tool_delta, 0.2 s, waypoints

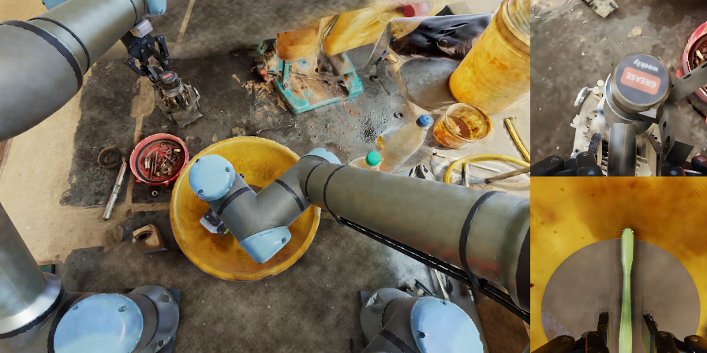R -53 706 207, 10 99 12, -77 0 64, 32. L -313 623 600, 29 93 -22, -58 -1 -82, 43. Camera 747, 0 92 39, 100 0 0

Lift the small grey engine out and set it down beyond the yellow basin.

R494501462499500500500 L499500467500500500499
